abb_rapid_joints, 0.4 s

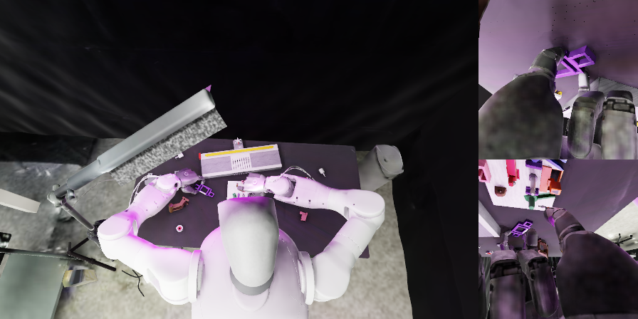R joints 91 -44 -21 108 -116 -2 5, 360 9 121, 8 25 -97, -50 -83 -25, 27, tips -44 -78 198, -43 -112 198, -26 -79 97, -5 -80 91, 14 -85 82. L joints 65 -62 -3 81 -111 -9 21, 416 252 12, -10 -25 -96, 90 -43 1, 37, tips -44 79 194, -45 128 195, -22 83 95, -3 85 90, 15 90 78. Camera 7 29 1301, 40 1 -91, 1 -100 -1
T_ROB_R: MoveAbsJ [91.0,-43.8,-21.4,107.5,-116.3,-2.3,4.7], vmax, fine, tool0;
T_ROB_R: g_MoveTo 26.6;
T_ROB_R: Set_thumb [-44.1,-77.6,197.6];
T_ROB_R: Set_index [-42.8,-112.3,197.8];
T_ROB_R: Set_middle [-25.5,-78.7,97.0];
T_ROB_R: Set_ring [-4.5,-80.4,90.8];
T_ROB_R: Set_little [14.0,-84.7,81.8];
T_ROB_L: MoveAbsJ [64.6,-62.1,-3.0,80.9,-110.6,-8.6,21.0], vmax, fine, tool0;
T_ROB_L: g_MoveTo 36.7;
T_ROB_L: Set_thumb [-44.5,79.3,193.8];
T_ROB_L: Set_index [-44.7,128.3,194.8];
T_ROB_L: Set_middle [-22.2,83.2,95.4];
T_ROB_L: Set_ring [-3.1,85.0,89.7];
T_ROB_L: Set_little [15.4,89.9,78.1];

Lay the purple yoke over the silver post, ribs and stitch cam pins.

T_ROB_R: MoveAbsJ [71.7,-65.6,-0.3,108.2,-110.0,-1.1,3.4], vmax, fine, tool0;
T_ROB_R: g_MoveTo 28.7;
T_ROB_R: Set_thumb [-43.7,-78.4,197.3];
T_ROB_R: Set_index [-42.7,-112.1,197.7];
T_ROB_L: g_MoveTo 0.0;
T_ROB_L: Set_index [-44.6,128.2,194.8];
T_ROB_L: Set_middle [-22.2,83.3,95.3];
